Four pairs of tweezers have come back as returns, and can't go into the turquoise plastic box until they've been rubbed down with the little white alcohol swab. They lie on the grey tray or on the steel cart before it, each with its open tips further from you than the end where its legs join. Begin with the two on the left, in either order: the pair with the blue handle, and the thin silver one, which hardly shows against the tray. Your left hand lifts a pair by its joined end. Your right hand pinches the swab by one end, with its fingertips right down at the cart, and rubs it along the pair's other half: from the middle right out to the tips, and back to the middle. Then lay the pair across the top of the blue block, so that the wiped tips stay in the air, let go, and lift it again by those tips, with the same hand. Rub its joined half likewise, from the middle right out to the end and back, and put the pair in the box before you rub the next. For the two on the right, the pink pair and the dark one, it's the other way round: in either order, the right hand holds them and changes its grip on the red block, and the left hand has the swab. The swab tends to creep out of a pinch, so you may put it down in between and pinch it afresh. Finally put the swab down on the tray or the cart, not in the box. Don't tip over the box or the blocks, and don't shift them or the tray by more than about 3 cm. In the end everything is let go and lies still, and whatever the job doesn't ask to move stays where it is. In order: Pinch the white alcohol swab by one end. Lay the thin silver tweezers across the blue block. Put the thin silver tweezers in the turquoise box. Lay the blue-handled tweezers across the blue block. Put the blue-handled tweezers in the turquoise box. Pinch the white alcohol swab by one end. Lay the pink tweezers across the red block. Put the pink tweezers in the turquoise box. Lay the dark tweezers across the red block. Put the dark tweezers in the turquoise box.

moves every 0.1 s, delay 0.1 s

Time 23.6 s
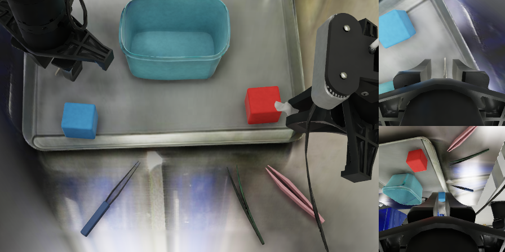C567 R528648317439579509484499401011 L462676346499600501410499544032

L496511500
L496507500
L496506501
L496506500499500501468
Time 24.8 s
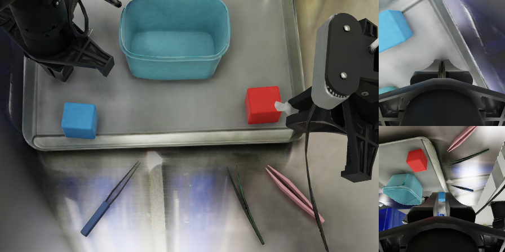C567 R528648317439579509484499401011 L462679346499600501410499544003

L510456489501498491498
L512457487501498490498
L519466479497496485498
L525474471494495482498
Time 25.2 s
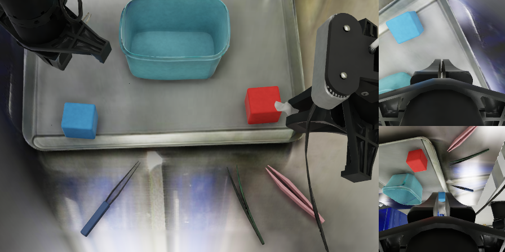C567 R528648317439579509484499401011 L463669345505600503410503543003

L530479466491494479498
L533480465491494477498
L535481465491494476498
L536480466491494476498
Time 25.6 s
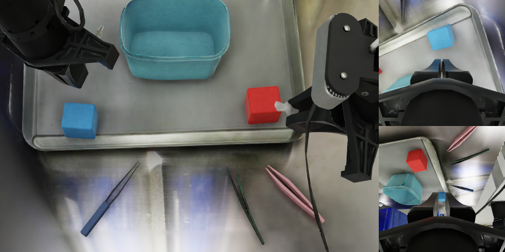C567 R528648317439579509484499401011 L471662334526597496410525535003

L536480468492494476498
L537479469492494475498
R486500498498499500500 L537479470492493474498
R473499497497498501500 L538478470491493474498
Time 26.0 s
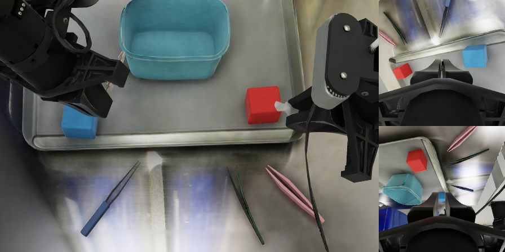C567 R528648317439579508484498401011 L479657322547588490416548526003

R462498497495497502500 L534480474492494477498
R458497498496497503500 L531481478493495480498
R457496499496498503500 L528482481493496482498
R469496501498499502500 L523485486495497486498
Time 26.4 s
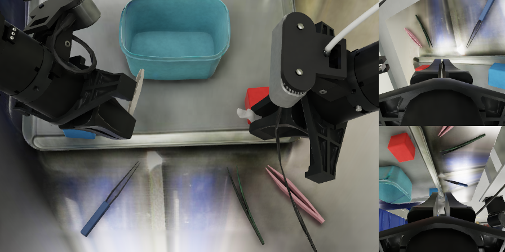C567 R517648315438578499490492401011 L486654315563577489425564517003

R473498502499500502500 L520486490495498488498
R474500502500500502500 L518487492496498489498
R475501503500501502500 L517488492496499490498
R477501503500501502500 L516488492496499491498
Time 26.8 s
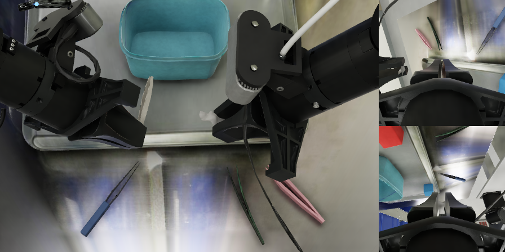C567 R508649314437578495493488401011 L489652312569572489429569514003

R481499503 L515488493496499491498
R487497503 L514488495496499492498
R490497503 L513489496497500493498
R491498504 L512490497497500493498
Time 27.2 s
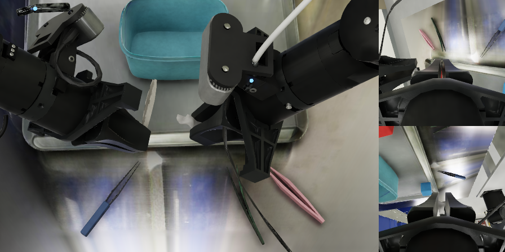C567 R503651314437577493493486401011 L490652311571570489431571513003

R490499504502501502500 L512490497497500494498
R490500504 L512490496496500494498
R491500504503501502500 L510491497496500495498
R492498504504500501500 L507493497497500496498
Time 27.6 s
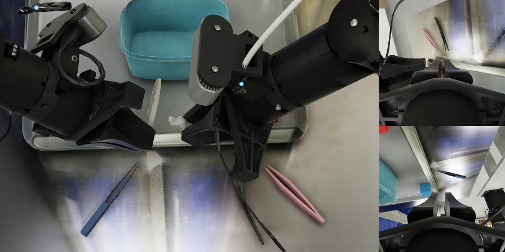C567 R500652314436577492492484402011 L492651311572568489433573512003

R494496503504500501500 L504495498498500497498
R496495502503500501500 L502498499
R497494503504500501500
R497494503504501501500
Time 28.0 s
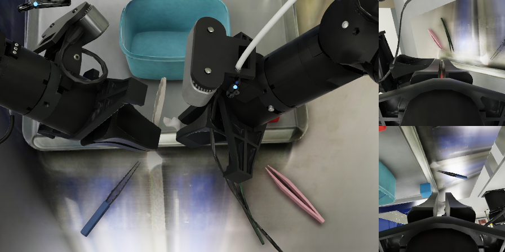C567 R499653315436577492493484402011 L493649311575566489435575510003

R498493503504501501500
R498493502504500501500
R499494502503500501500
R499494501
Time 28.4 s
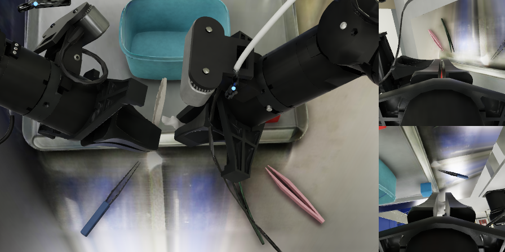C567 R499653315436577493492485401011 L493649310575566488435576511003

R500495501
R500497501
hold
hold
